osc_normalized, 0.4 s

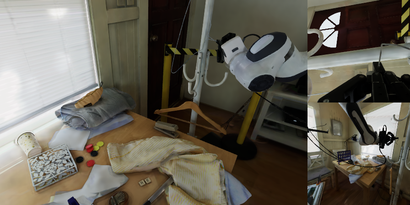R 737 0 452, 87 -47 11, 18 9 -98, 2. Camera 202 707 651, 70 -48 -52, -56 -83 2

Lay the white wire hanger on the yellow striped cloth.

[-0.008, 0.006, 0.023, 0.003, 0.000, -0.003, 0.99]
